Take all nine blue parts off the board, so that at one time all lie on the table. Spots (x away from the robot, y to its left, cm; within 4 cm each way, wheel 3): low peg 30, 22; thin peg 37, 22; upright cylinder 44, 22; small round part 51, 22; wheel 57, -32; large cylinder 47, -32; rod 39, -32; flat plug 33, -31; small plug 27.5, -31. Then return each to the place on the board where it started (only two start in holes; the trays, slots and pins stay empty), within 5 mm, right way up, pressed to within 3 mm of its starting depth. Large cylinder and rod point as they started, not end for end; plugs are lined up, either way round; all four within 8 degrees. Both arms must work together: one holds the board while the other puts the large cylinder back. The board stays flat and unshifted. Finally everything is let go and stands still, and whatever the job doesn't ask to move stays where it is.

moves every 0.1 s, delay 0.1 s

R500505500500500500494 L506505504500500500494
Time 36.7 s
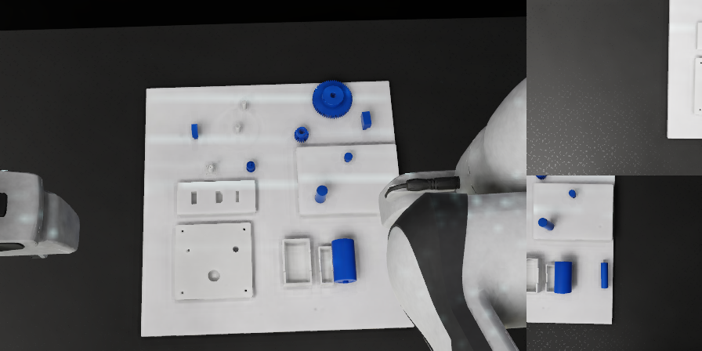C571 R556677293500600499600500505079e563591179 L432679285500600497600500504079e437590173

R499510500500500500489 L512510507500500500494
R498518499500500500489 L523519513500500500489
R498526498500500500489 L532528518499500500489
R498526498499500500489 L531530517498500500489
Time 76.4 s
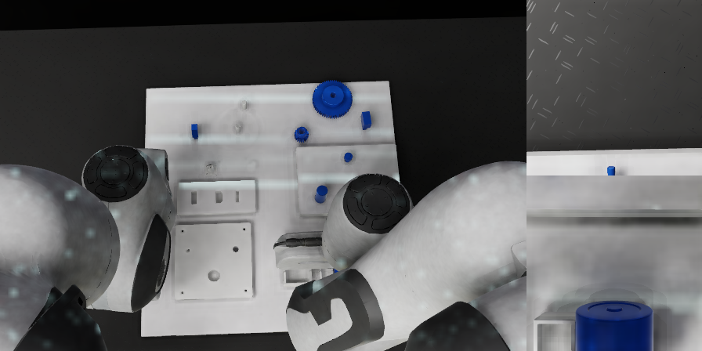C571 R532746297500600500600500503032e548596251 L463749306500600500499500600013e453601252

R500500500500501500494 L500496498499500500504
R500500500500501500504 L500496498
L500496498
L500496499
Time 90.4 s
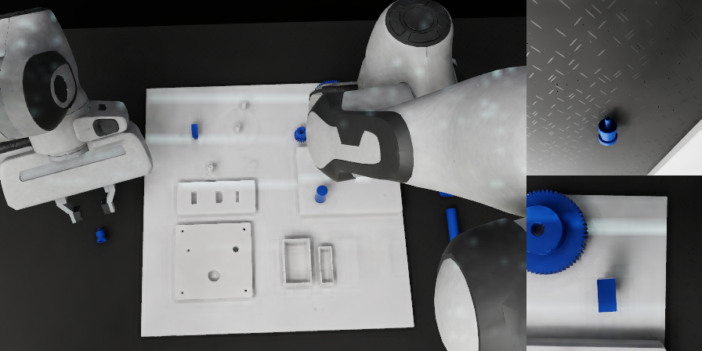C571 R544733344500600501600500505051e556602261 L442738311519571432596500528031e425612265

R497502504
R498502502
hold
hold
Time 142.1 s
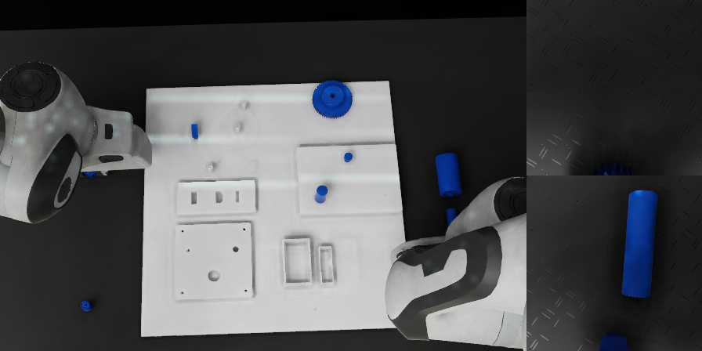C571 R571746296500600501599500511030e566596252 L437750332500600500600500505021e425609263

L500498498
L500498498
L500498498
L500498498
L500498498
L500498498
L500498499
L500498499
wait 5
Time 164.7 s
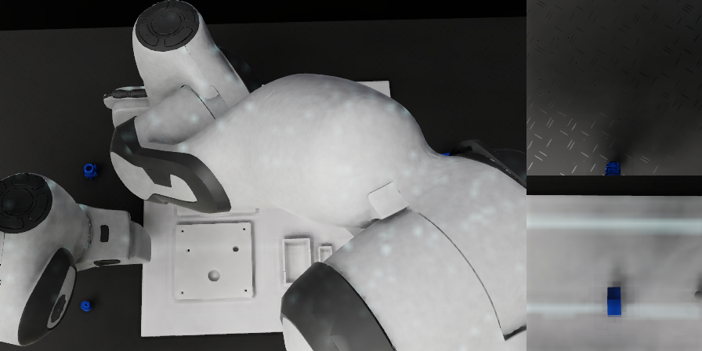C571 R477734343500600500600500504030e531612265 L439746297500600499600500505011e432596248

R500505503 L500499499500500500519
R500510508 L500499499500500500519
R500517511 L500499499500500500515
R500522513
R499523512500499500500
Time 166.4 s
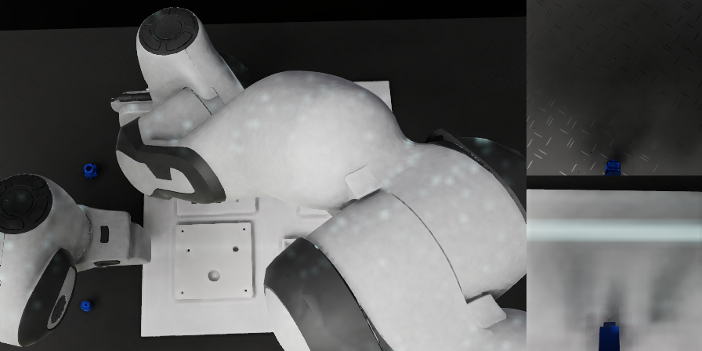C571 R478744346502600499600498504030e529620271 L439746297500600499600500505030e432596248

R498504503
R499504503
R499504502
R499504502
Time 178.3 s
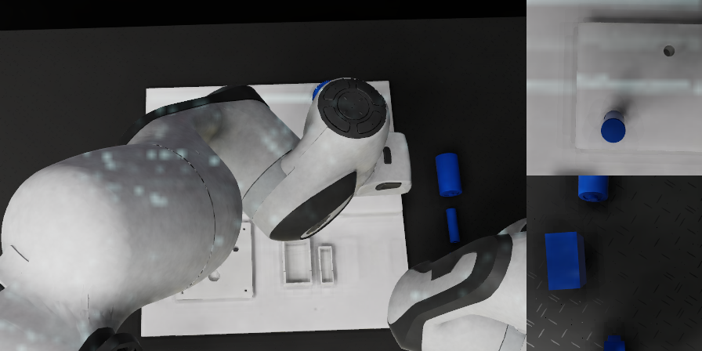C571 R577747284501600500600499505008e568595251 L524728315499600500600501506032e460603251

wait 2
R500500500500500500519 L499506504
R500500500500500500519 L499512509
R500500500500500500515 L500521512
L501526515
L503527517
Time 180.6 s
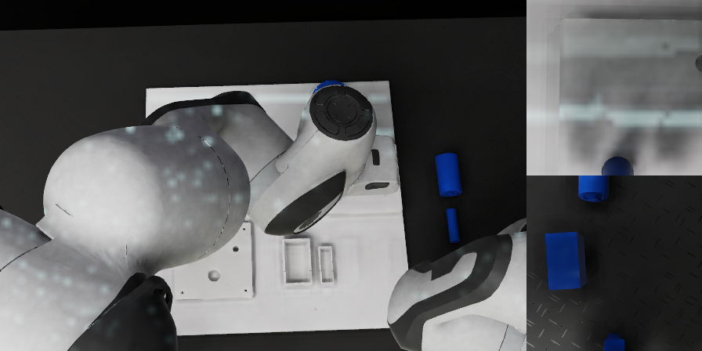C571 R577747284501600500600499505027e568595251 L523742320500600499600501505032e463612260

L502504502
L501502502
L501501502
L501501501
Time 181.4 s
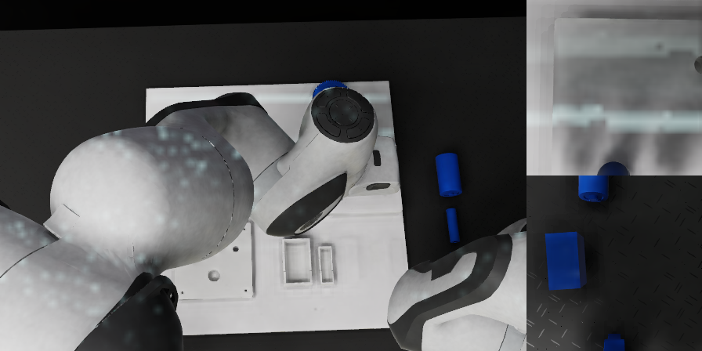C571 R577747284501600500600499505027e568595251 L523743320500600500600500505032e464612260

hold
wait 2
L499500500500500499494
L500500500500500499494
L499500500500500500494
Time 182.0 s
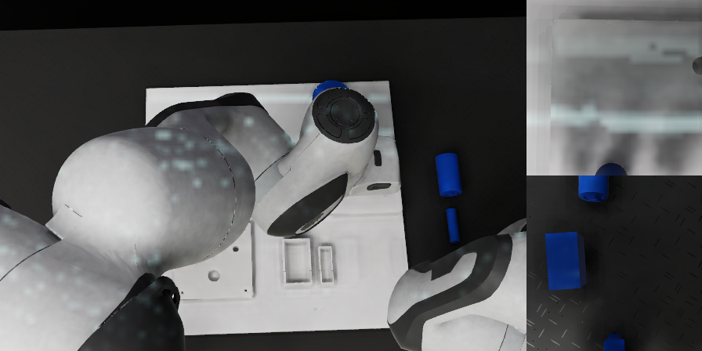C571 R577747284501600500600499505027e568595251 L523743320500600500600500505025e464613260

L499500500500500500490
L499500500500500500489
L499500499500500500491
L499500499500500500492
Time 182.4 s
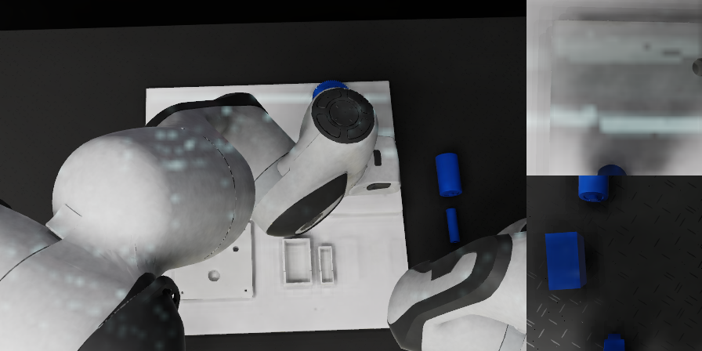C571 R577747284501600500600499505027e568595251 L523743320500600500600500505015e464613260

L499500499500500500495
L499500499500500500495
L499500499500500500504
hold
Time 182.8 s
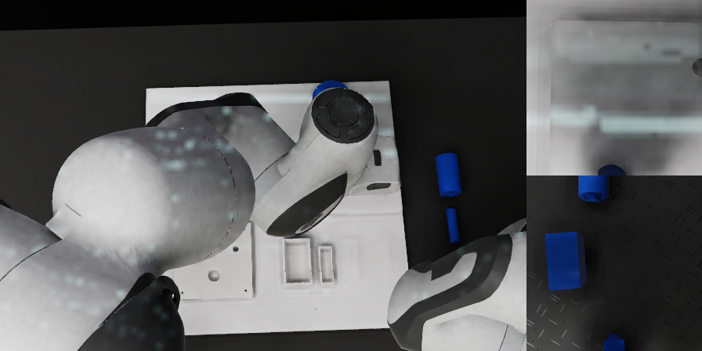C571 R577747284501600500600499505027e568595251 L523743320500600500600500505015e464613260

hold
hold
R500500500500500500524 L499497499
R500500500500500500524 L499494499
R500500500500500500515 L499491499
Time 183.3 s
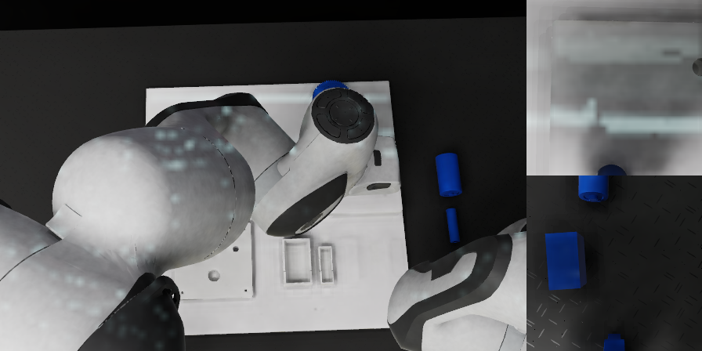C571 R577747284501600500600499505044e568595251 L523743320500600500600500505015e464613260

L499488499
L499483499
L499479499
L489473499
L479467499
L464469498
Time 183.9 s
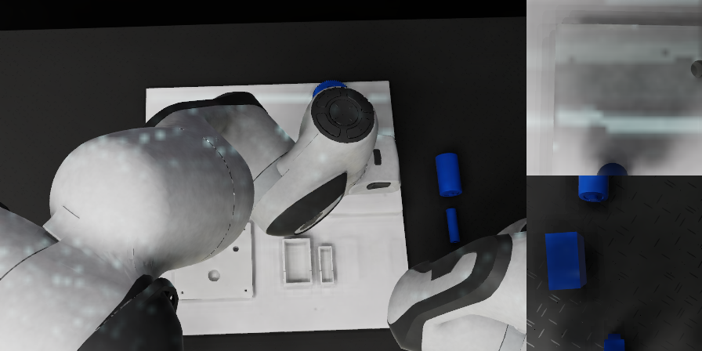C571 R577747284501600500600499505052e568595251 L523742320500600501600500505015e463611259

L451473497
L442480496
L442485493
L445488491
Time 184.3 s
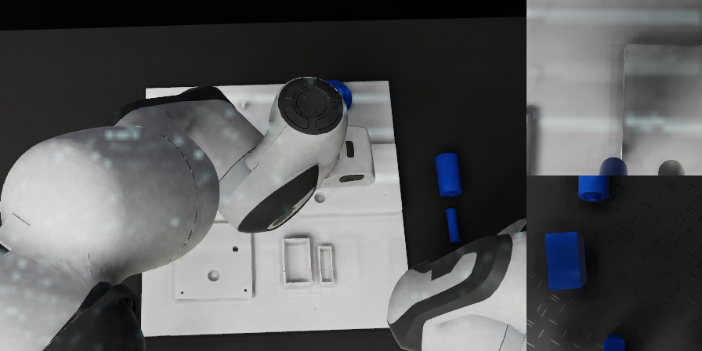C571 R577747284501600500600499505052e568595251 L512737321499600501600501506015e458606256

L448490490
L462490491
L462489491
L460489492
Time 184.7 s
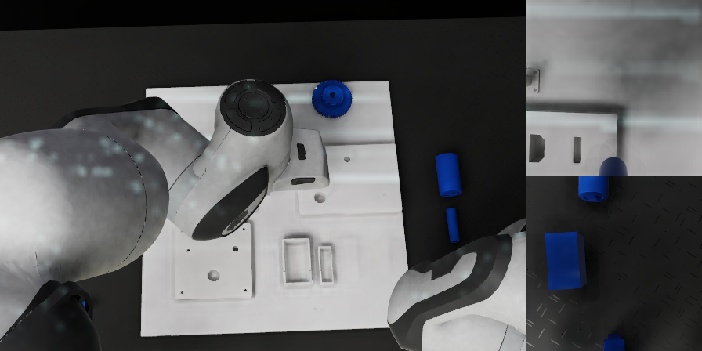C571 R577747284501600500600499505052e568595251 L498737320499600501600501506015e452603254

L454489492
L461489493
L459489493
L457489493
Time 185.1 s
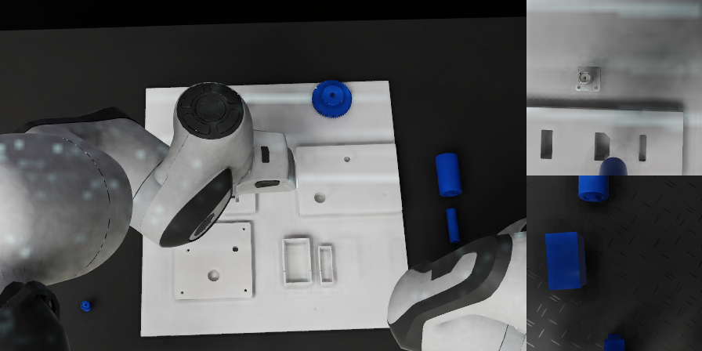C571 R577747284501600500600499505052e568595251 L486737319499600500600501506015e448601253

L453489493
L462490493
R500497500 L460490493
R500493500 L459490493
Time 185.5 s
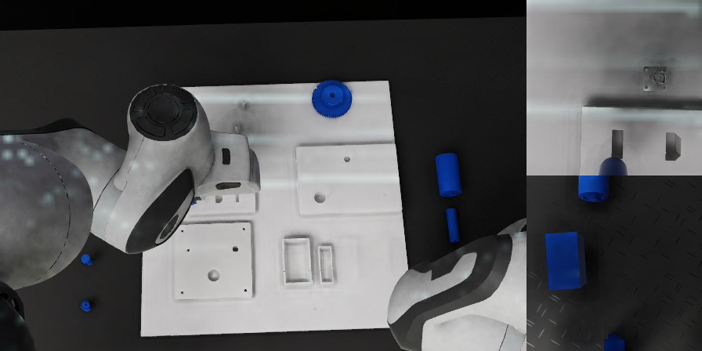C571 R577747284501600500600499505052e568595251 L475737319499600500600501506015e444599251

R500490500 L454490493
R500489500 L462490493
R498484503 L460490493
R496479505 L459490493
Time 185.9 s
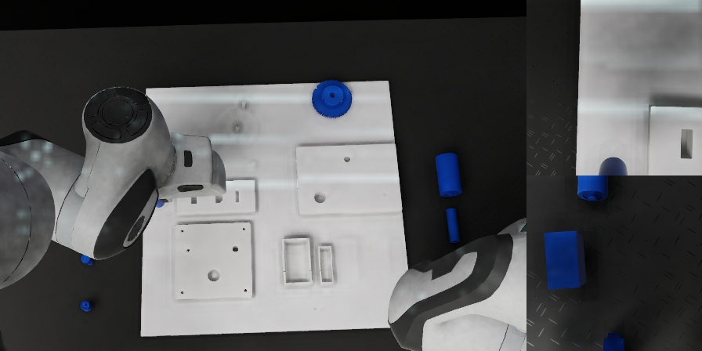C571 R577747284500600499600500505052e567594250 L463737318499600500600501506015e440597249

R494474508 L454490493
R493476507 L463490493
R487477514 L461491493
R482478520 L460492493
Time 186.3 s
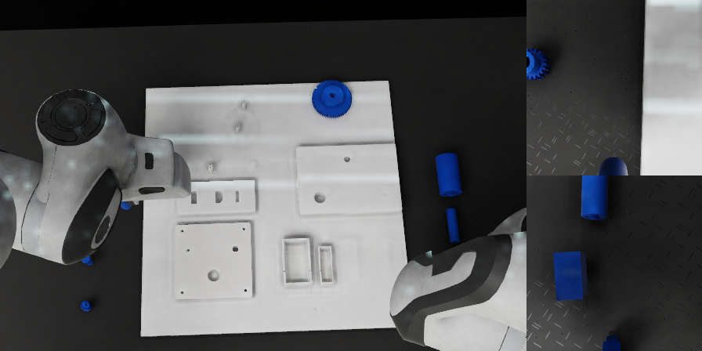C571 R577743286501600499600499506052e565592246 L451737317499600500600501506015e436596248

R482481520 L463492493
R478484528 L467498493
R476487533 L473503494
R479490528 L483504494
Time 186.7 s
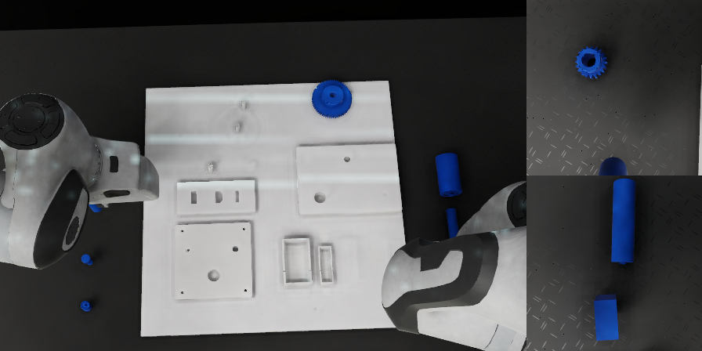C571 R572740293501600500600499506052e562591243 L441737316499600500600501506015e433596247

R478492531 L491506495
R477494533 L497509497
R481496528 L499509498
R478499532 L499511498
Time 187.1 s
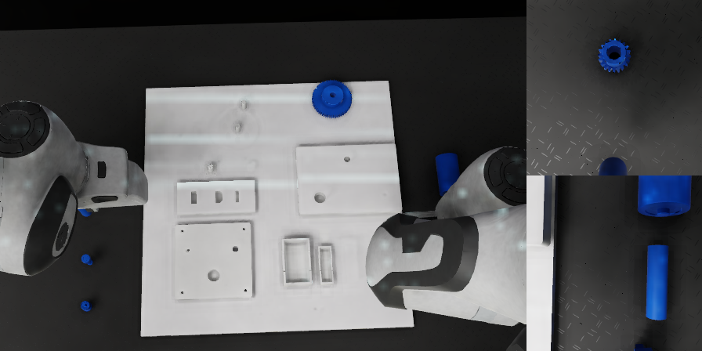C571 R565737302500600501600500506052e559591244 L438738315499600500600501507015e432596247

R477501535 L499512499
R480503530 L499510499
R478504533e484511520 L499510500
R476504536e483512521 L499509501
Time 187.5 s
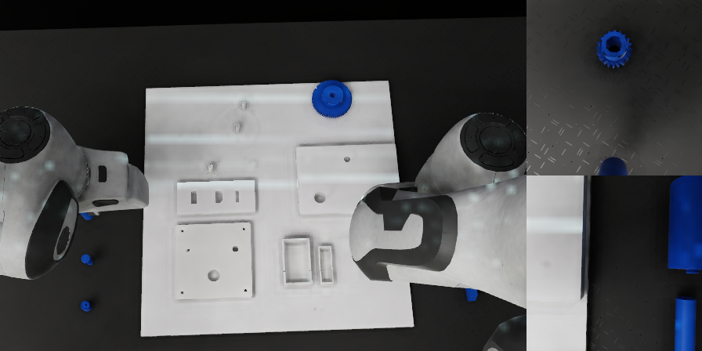C571 R559735311499600501600501506052e557592246 L438741314500600500600500507015e431597249

R479504531 L500507501
R478503534 L500506502
R478503537 L500506502
R482503531 L500505503
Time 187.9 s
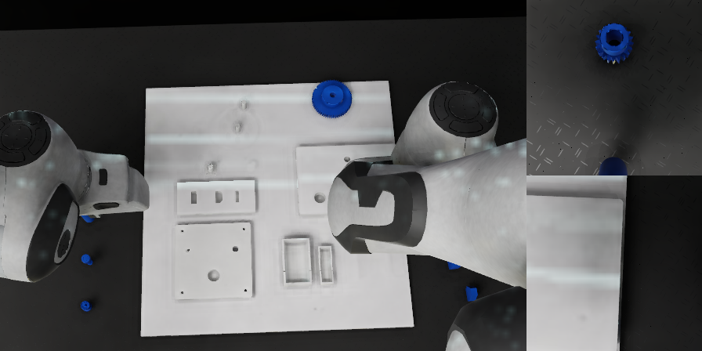C571 R553735320500600501600500507052e554594250 L438742314500600500600500507015e431598251

R480502535 L499505503
R477502537 L499504503
R480502531 L499504503
R477502535 L500504503
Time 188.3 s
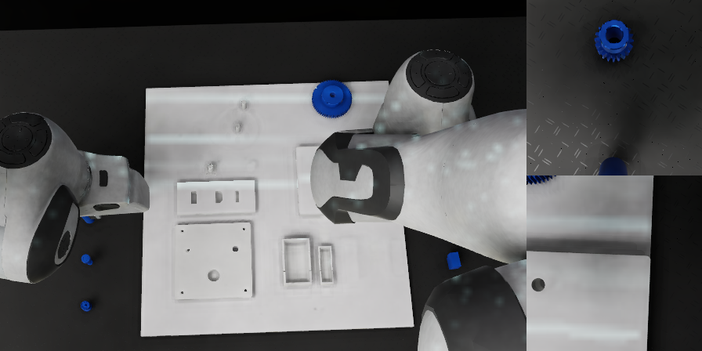C571 R547735329500600500600500507052e551597254 L438743314500600500600500507015e431599251

R475502537 L500504503
R478502532 L500504503
R477502533 L500503503
R478502532 L500502502
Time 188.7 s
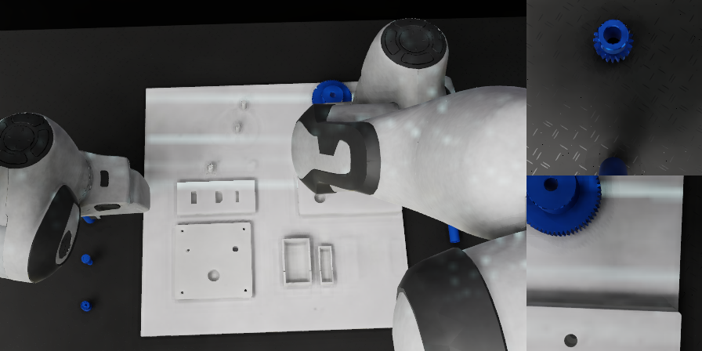C571 R541734338500600500600500507052e548600258 L438744314500600500600500506015e431599252

R480502530
R481501527 L499500501
R483501524500502499500
R485501520
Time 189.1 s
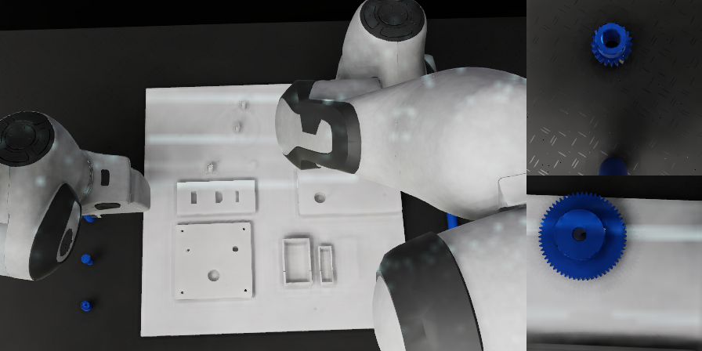C571 R537734346500600500600500507052e546604262 L438745315500600500600500505015e431600253

R487501517 L500500499
R489500512
R490500511
R490500510
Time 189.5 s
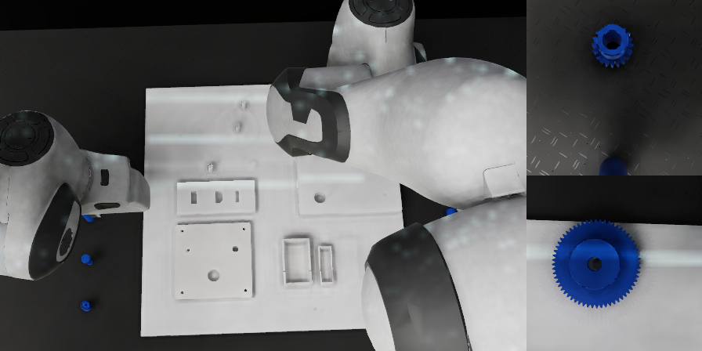C571 R534734350500600500600500506052e545606264 L438744315500600500600500505015e431600253

R490499511
R489499511
R490499510
R491500507
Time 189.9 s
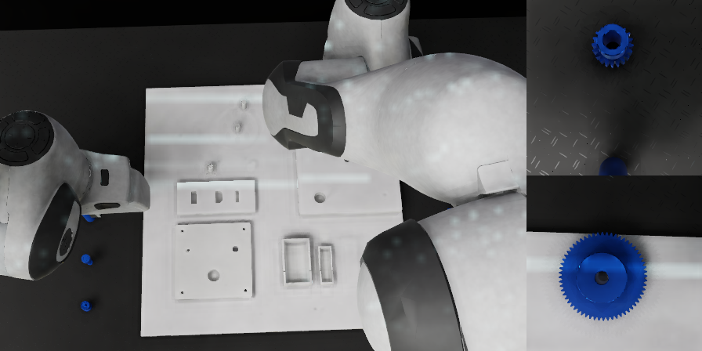C571 R533734352499600500600501506052e544607265 L438744315500600500600500505015e431600253

R493500505
R494500503
R494500502
R494499502
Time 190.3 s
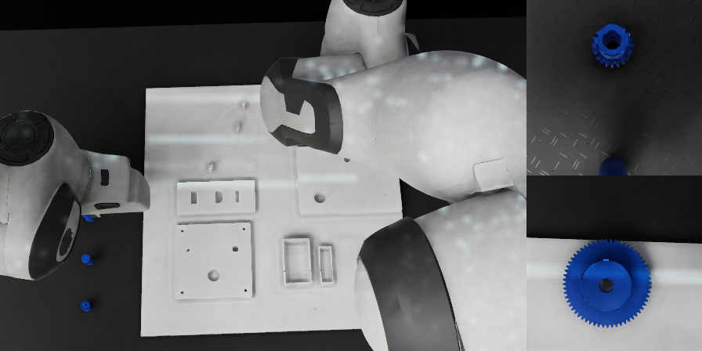C571 R532734353499600500600500506052e544607265 L438744315500600500600500505015e431600253

R495499502
R498500502
hold
R503500501
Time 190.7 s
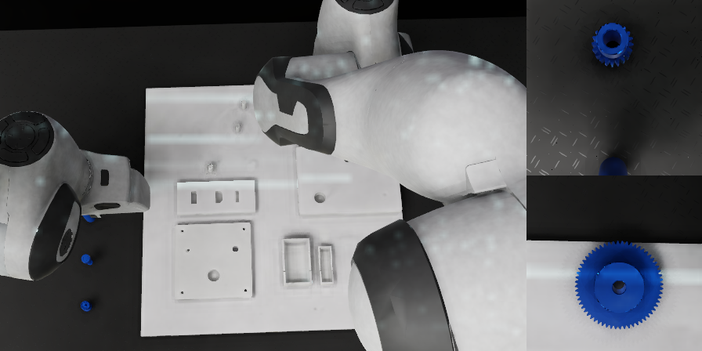C571 R530734353500600500600500505052e543607265 L438745315500600500600500505015e431600253

R503500500
hold
hold
hold
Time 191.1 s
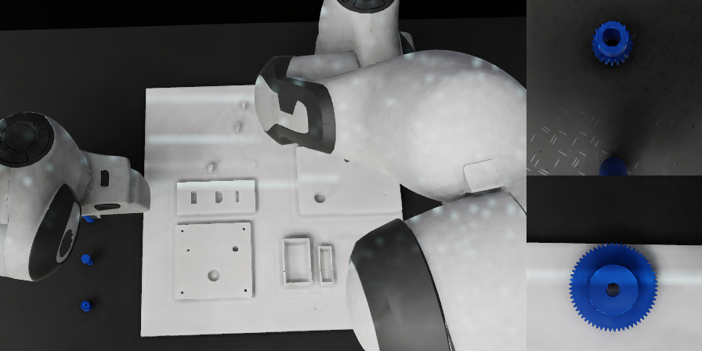C571 R531734354500600500600500505052e543608266 L438745314500600500600500505015e431600253

hold
R500503506 L500500500500500500519
R500507512 L500500500500500500519
R500513518 L500500500500500500515
R501518520
R501520520
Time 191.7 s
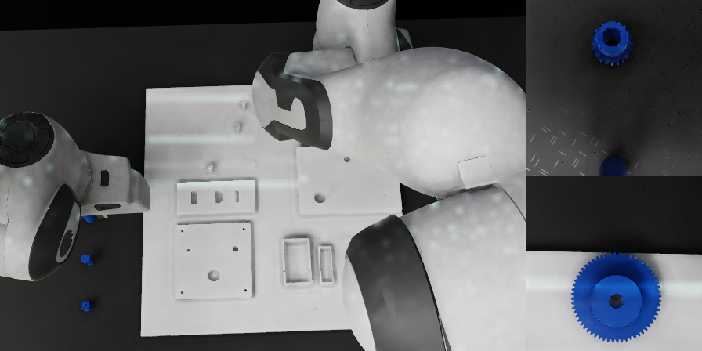C571 R530736356501600500600499505052e542609267 L438745314500600500600500505035e431600253

R502516515
R502514512
R502511509
R502509508
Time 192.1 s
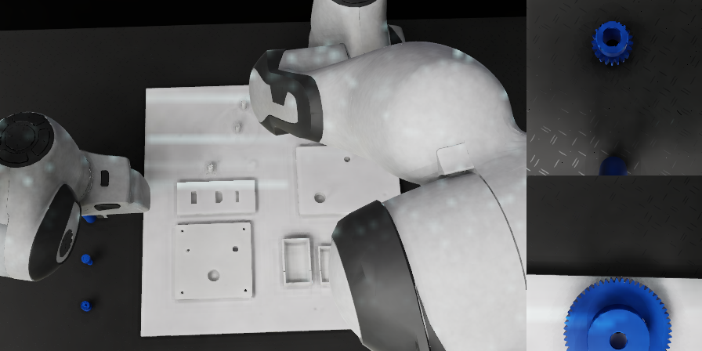C571 R530741360502600500600498505052e541614271 L438745314500600500600500505034e431600253

R502507506
R502507505
R502506504
R502505504
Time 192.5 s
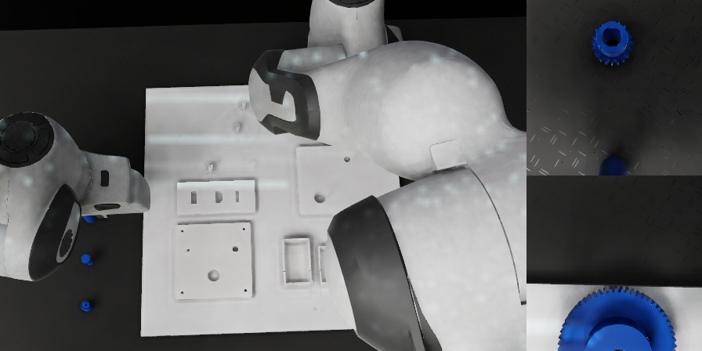C571 R530743360502600500600498505052e540616272 L438745314500600500600500505034e431600253

R502504504
R502502504
R501502503
R501503503
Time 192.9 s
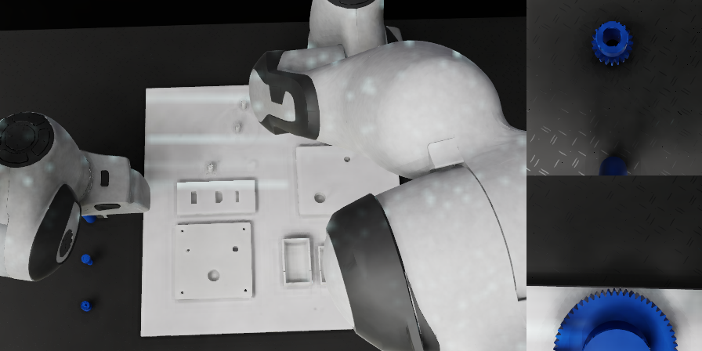C571 R530744361503600499600498505052e540617273 L438745314500600500600500505034e431600253

R501503503
R501504503
R500504503
R499504502
R498503502
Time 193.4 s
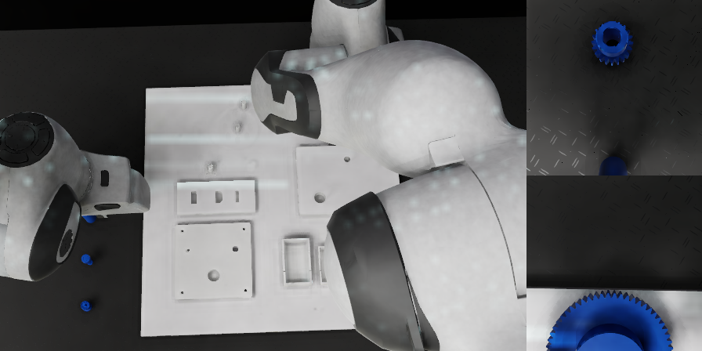C571 R531744361503600499600497505052e540617273 L438745314500600500600500505034e431600253

R498502502
R498502503
R498501503
R499501503
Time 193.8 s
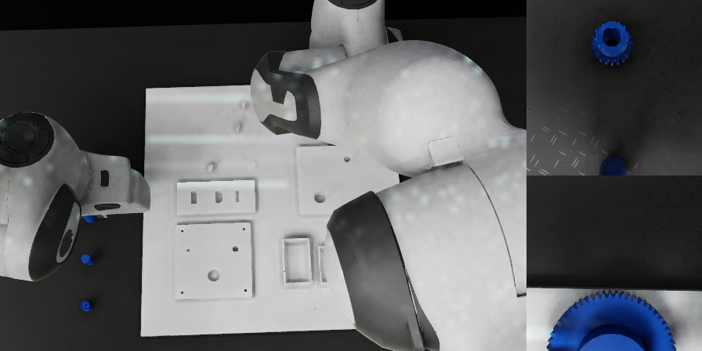C571 R530745361502600499600498505052e541617274 L438745314500600500600500505034e431600253

R500501502
hold
hold
hold
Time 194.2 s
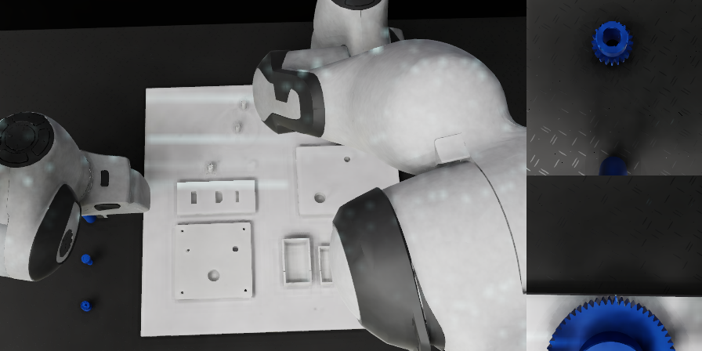C571 R531745362501600500600499505052e542618274 L438745314500600500600500505034e431600253

hold
hold
hold
hold
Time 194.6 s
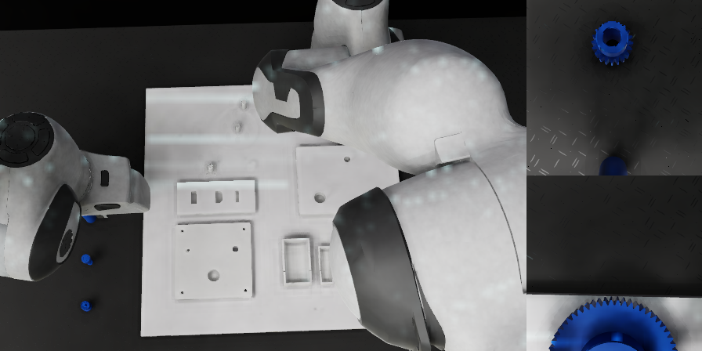C571 R530745362500600500600500505052e542618274 L438745314500600500600500505034e431600253

R500500500500501500494
R500500500500501500494
R500500500500500500489
R500500500500500500489
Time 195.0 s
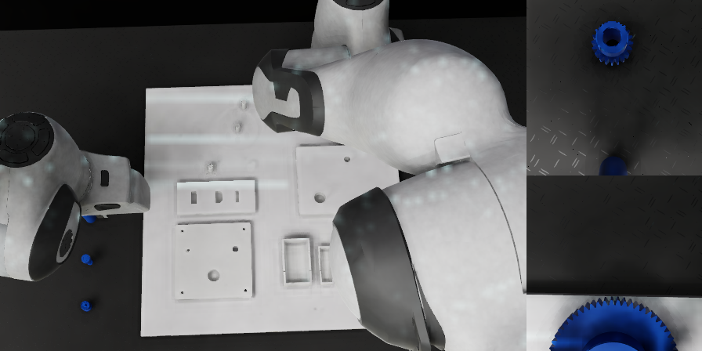C571 R530745362500600500600500505042e542618274 L438745314500600500600500505034e431600253

R500500500500500500494
R500498499500500500489
R500498498500500500494
R500498498500500500494
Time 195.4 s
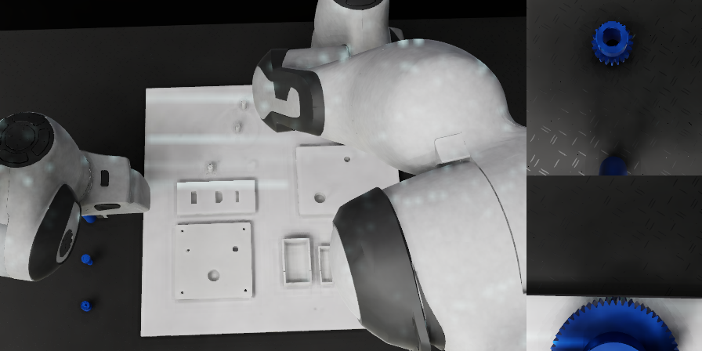C571 R530745362500600500600500505033e542618274 L438745314500600500600500505034e431600253

R500498498500500500494
R500498498500500500504
R500498498
R500498498
R500498498
R500498498
R500498498
R500498498
R500498498
R500498498
R500498498
R500498498
R500498498
R500498498
R500498498
R500498499
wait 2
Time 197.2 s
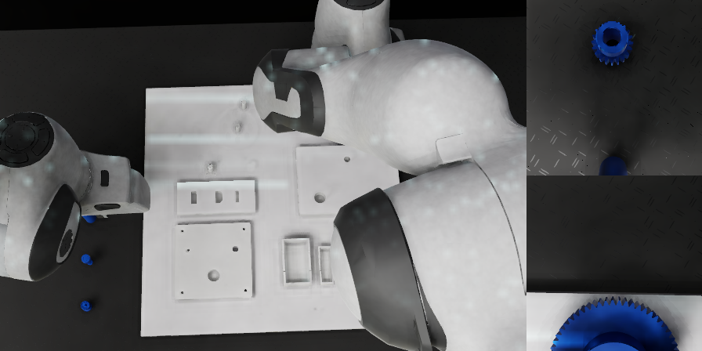C571 R530745361500600500600500505032e542617274 L438745314500600500600500505034e431600253

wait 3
R502493500
R504485499
R518482496
R532480492
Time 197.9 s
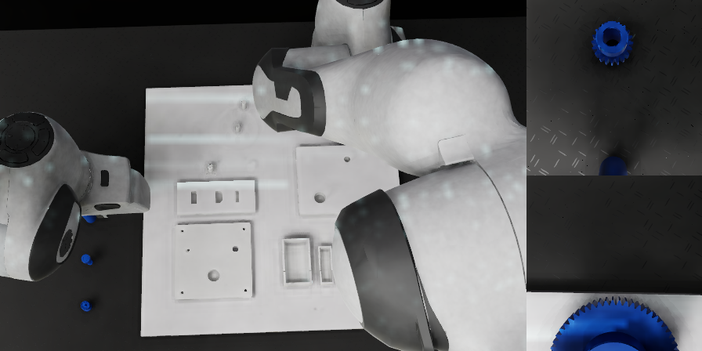C571 R530743361500600501600500505032e542616273 L438745314500600500600500505034e431600253

R532485491
R540489489
R543493488
R546495488
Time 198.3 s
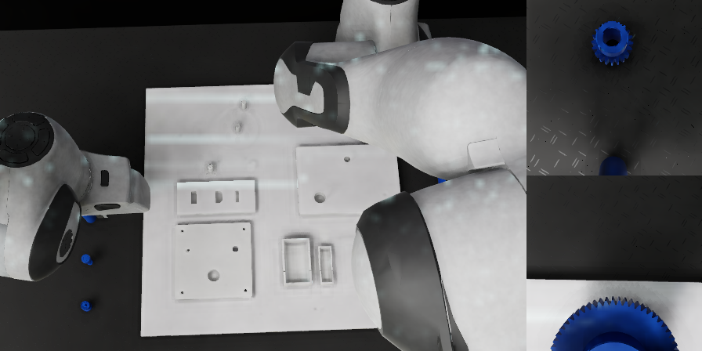C571 R539739360500600501600500505032e545612271 L438745314500600500600500505034e431600253

R549495488
R550494488
R550493488
R549494488
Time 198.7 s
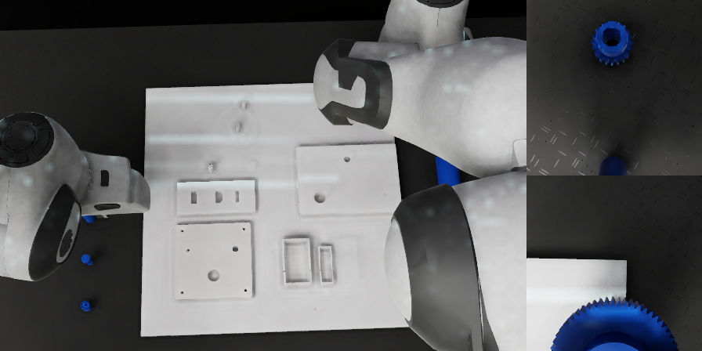C571 R553738357501600500600499505032e551610269 L438745314500600500600500505034e431600253

R549494489
R538496491
R530503493 L500494500
R523510495 L500489500
